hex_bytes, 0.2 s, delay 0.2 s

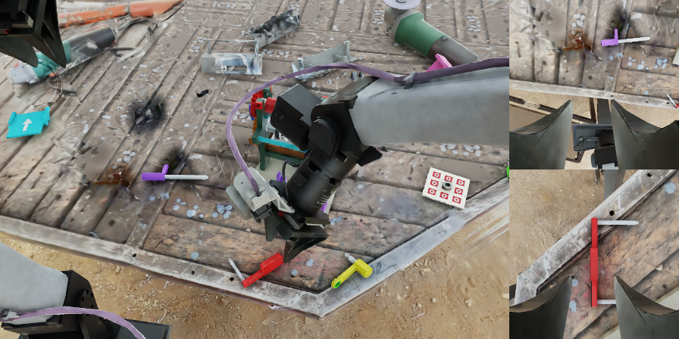R -2 498 247, -60 68 -41, -54 3 84, 42. L -290 248 405, 6 88 48, 99 -1 -12, 38. Camera 558, -6 78 62, 100 8 0

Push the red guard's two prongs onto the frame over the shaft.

8038027FC80080080087B80080080080080080092B
